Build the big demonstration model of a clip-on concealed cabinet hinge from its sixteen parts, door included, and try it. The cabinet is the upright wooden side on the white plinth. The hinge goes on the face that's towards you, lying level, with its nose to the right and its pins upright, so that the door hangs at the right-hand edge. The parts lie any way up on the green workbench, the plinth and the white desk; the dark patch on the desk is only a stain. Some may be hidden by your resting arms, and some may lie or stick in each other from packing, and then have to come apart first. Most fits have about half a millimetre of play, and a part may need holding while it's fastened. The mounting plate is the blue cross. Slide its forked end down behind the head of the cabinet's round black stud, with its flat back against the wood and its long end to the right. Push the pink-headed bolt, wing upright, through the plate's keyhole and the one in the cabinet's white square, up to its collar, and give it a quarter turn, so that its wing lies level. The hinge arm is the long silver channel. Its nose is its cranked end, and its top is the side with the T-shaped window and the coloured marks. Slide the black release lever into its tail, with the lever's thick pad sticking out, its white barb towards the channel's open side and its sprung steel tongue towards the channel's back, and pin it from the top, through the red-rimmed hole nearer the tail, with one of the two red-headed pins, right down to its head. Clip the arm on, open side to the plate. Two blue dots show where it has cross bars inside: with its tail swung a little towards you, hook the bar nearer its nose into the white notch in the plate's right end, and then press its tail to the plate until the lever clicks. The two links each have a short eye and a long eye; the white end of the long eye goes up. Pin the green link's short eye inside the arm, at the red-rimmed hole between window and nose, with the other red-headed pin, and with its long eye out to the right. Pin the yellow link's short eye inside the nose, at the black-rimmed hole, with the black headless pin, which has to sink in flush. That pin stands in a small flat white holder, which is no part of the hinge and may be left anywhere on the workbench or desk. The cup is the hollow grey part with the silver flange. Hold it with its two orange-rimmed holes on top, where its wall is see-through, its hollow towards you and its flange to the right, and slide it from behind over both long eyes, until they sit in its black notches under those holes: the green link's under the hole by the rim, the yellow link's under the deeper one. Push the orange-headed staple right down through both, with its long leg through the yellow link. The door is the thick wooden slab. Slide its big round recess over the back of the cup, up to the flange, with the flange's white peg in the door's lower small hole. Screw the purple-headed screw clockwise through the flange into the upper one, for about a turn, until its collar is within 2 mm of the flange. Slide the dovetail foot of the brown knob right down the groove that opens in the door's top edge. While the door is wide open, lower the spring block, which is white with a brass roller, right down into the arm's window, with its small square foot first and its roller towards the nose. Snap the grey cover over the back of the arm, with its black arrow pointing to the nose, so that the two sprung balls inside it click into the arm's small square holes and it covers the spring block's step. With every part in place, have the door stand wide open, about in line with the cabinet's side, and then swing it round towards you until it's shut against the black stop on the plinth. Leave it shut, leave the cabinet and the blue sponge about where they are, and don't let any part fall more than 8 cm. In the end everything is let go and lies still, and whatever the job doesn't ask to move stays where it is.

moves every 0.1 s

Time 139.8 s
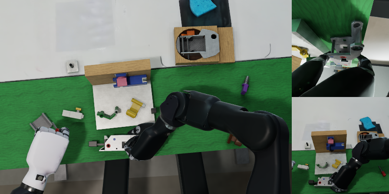C583 R490797256431571515491512401045e564722259 L445774260494590544556467576011e390766174

L522498475491506493493e506508497
L527499476490508492493
L521499483493507494493
L521498487493509494493
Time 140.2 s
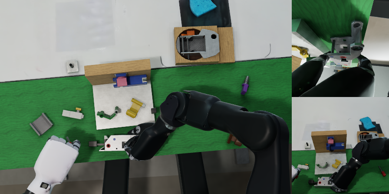C583 R490797256431571515491512401045e564722259 L453774251507595531560471575011e392767174

L526499487491511493493
L527498490491513494493e502501520
L527497492490514494493e503501524
L525496497489513493493
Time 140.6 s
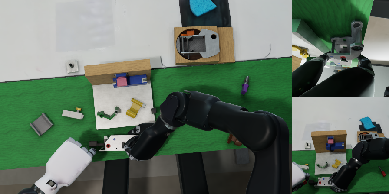C583 R490797256431571515491512401045e564722259 L464774246521597513570475567011e392767181

L522496501489513494493
L520496503488512494493
L518495505487511495493
L514495509486508495493
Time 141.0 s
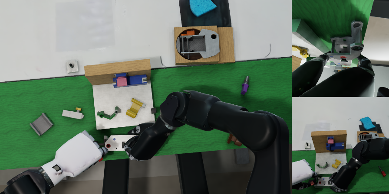C583 R490797256431571515491512401045e564722259 L472774246530595490578481560011e393765193

L512496512485506496493
L507498515485503497493
L504499515487501498493
L501500514489499499493
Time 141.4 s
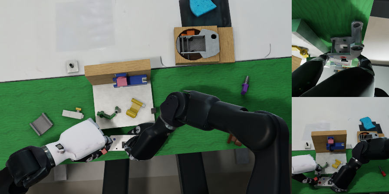C583 R490797256431571515491512401045e564722259 L474774250533590471579490560011e395763202

L501500509493499500493
L501502506
L501505503
L501508502498500500493
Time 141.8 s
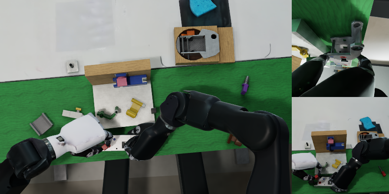C583 R490797256431571515491512401045e564722259 L474775253534588467579493561011e397762205

L500508503
L500506502
L500503501
hold
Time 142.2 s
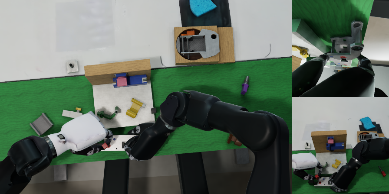C583 R490797256431571515491512401045e564722259 L474776253533588466579494561011e397763205

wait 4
L500503500499500500493
L501505500
L501506500
L501506500499499499493
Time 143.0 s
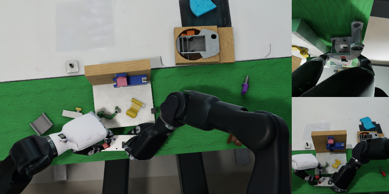C583 R490797256431571515491512401045e564722259 L474778253533588465579495561011e398764205

L501503500
hold
hold
hold
L500503500
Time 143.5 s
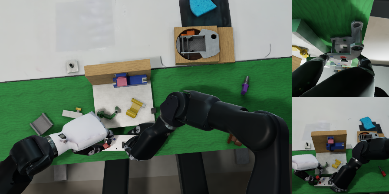C583 R490797256431571515491512401045e564722259 L474778253534587465578494562011e398764205

L500506500
L500506500
L500506500
L500507500
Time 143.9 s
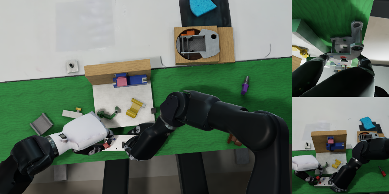C583 R490797256431571515491512401045e564722259 L474780254534587465578494562011e398765204

L500506500
L500507500
L499508500
L499507500
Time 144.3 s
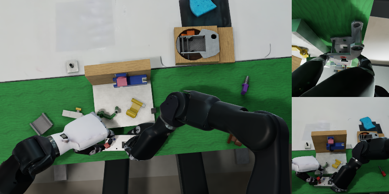C583 R490797256431571515491512401045e564722259 L475783254534587465578494562011e399766203

L499507500
L499508500
L499507500
L499504500e497497500
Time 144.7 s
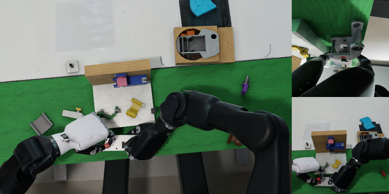C583 R490797256431571515491512401045e564722259 L475785254535587465578494562011e399767202

Le497496501
hold
hold
L500501500
L500503500
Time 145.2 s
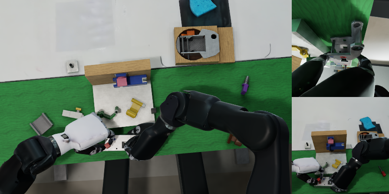C583 R490797256431571515491512401045e564722259 L475786254535587465578494562011e399767202

L500505500
L500506500
L500503500
L499502500
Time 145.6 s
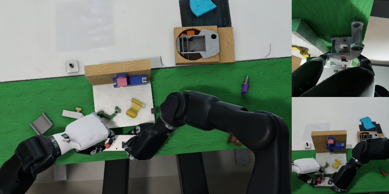C583 R490797256431571515491512401045e564722259 L475787254534587465579494562011e399767202

hold
hold
L499503501
L499506500
L499507500
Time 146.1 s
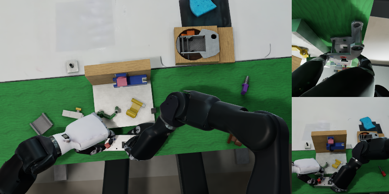C583 R490797256431571515491512401045e564722259 L475788254534587465579494562011e399768201

L500508500
L500508500
L500508500
L500505500e497497500
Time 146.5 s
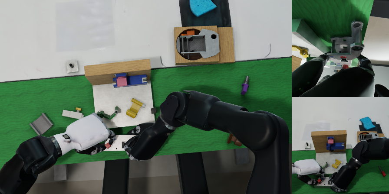C583 R490797256431571515491512401045e564722259 L475790254535587465579493561011e399768201

L500500500500500500493
L500500500
hold
hold
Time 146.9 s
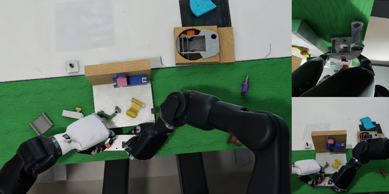C583 R490797256431571515490512401045e564722259 L475790254535587465579493561011e399767201

L500500499
L500499499
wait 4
L500499500500500499519
L500499500500500499519
L500500499500500500512
hold
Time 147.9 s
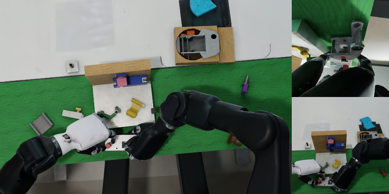C583 R490797256431571515490512401045e564722259 L475790254535587465579493562019e398767201

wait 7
L498498502
L497496504
L496496505
L496495505
L495495506
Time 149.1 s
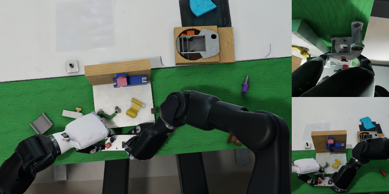C583 R490797256431571515490512401045e564722259 L474788255535587465579493561019e398766202

L495496506
L494496506e494490504
L494495505e493488504
L494496506
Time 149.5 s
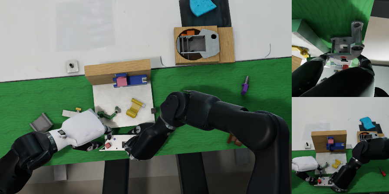C583 R490797256431571515490512401045e564722259 L472787256535587465579493561019e396764203

L497497504
L499498502
hold
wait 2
L500490501502502501500
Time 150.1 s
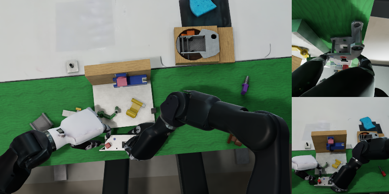C583 R490797256431571515490512401045e564722259 L472786257534587465579493561019e396762204

L499481503505504504500
L500475502509507507500
L503473499512508509500
L504479497514509510500
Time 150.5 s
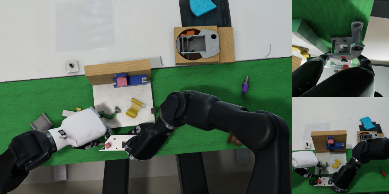C583 R490797256431571515490512401045e564722259 L472778257524594474584494554019e395757208

L505485495514509511500
L505495494513509510500
L506500493513510509500e499491507
L506508493512510508477e499494503
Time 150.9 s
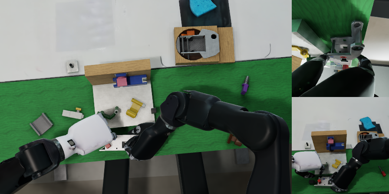C583 R490797256431571515490512401045e564722259 L474777255508599489590497542014e395754211

L506510494511509507477
L505510495508507505494
L504509495505504502500
L503508496502502501500e497496499
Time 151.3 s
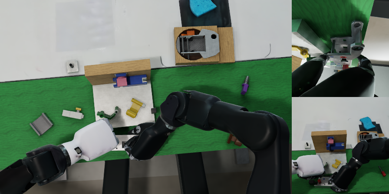C583 R490797256431571515490512401045e564722259 L475780254502600499594499535000e395754211

L502509496e496493500
L500509498501501501500
L500507500502501501500
L501506499
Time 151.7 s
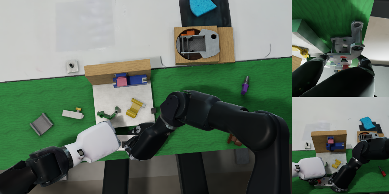C583 R490797256431571515490512401045e564722259 L475783254501600501594499534000e394753211

L501504498e497494501
L501502499e497493502
hold
L499499502
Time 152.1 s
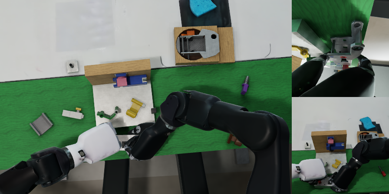C583 R490797256431571515490512401045e564722259 L476784253501600500594499533000e393752211

hold
L499503501
L500506501
L500506500
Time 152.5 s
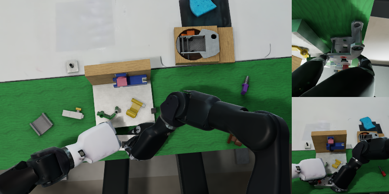C583 R490797256431571515490512401045e564722259 L476784253501600502594499534000e393752211

L500508499e497494501
L500509499e497492501
L498507500
L498505502
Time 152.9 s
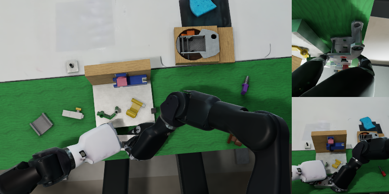C583 R490797256431571515490512401045e564722259 L476787253501600501594499533000e393751211

L499507502
L498508501
L498507501e498494502
L497506500e498494502
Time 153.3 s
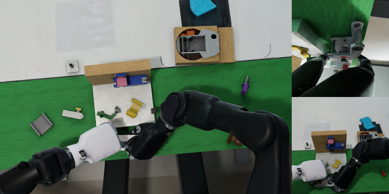C583 R490797256431571515490512401045e564722259 L477787253503600502594497533000e392750211

L496506500
L497506500
L497506500
L497506500
L497506500
L497506500
L497493500499500501500
L496480501500500500500
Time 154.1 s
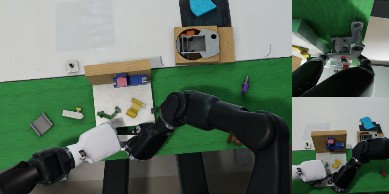C583 R490797256431571515490512401045e564722259 L476786253502600501595498533000e391748212

L484476504503497502500
L473476509505493505500
L475485506503493506500
L474489506504494506500
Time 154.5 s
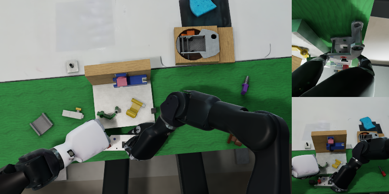C583 R490797256431571515490512401045e564722259 L468779255496600505592501539000e387740209

L469490507505493506500
L463489509505492508500
L475493506503494506500e490482490
L476493505503494505500
